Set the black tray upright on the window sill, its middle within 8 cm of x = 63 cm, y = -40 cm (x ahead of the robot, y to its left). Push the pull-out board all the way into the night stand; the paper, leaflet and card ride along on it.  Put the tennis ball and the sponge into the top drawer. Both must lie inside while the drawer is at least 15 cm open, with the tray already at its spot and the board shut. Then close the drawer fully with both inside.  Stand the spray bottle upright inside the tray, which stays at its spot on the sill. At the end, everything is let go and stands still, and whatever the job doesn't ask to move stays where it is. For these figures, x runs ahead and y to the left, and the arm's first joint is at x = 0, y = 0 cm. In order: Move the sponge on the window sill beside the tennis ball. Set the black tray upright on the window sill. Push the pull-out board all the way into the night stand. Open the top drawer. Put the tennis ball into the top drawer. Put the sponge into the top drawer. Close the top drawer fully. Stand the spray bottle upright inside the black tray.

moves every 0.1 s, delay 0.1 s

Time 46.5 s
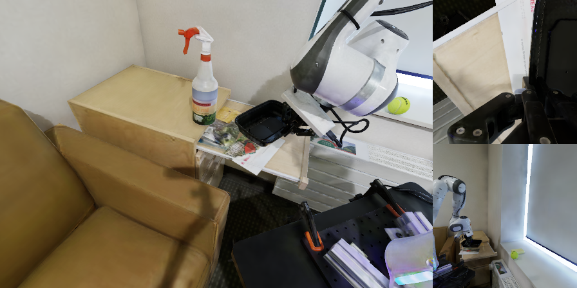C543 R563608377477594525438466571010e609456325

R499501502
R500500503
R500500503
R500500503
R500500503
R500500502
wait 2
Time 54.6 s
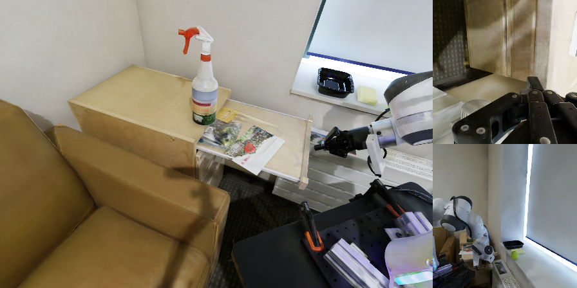C543 R602633389425561526443421523000e679503308

R503507501
R505505502
R505505502501500497500
R505505502
R504504501
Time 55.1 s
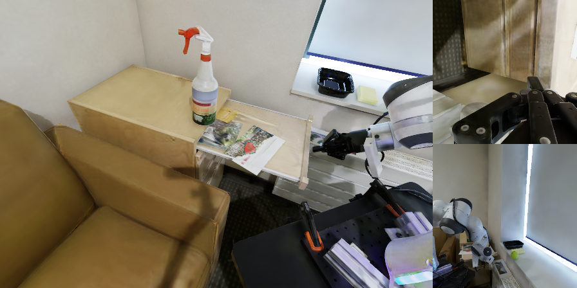C543 R602635388425560528444420522000e680506307

R502504500
R501503500
R500503499
R500502499
hold
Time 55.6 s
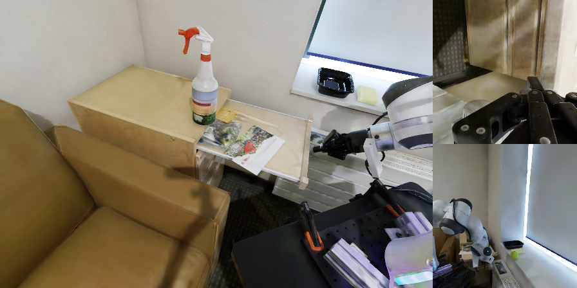C543 R602635389426561528442421521000e680506307

hold
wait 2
R494500503
R487500506
R478500509500500501500
R470500512500500502500
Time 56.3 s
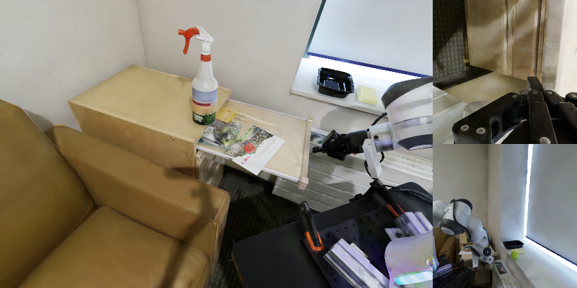C543 R601636389426561528443421522000e680507307

R461500516502500506500
R454500519503500509500
R456499518504500511500
R451499520505500513500
R448498521506499514500
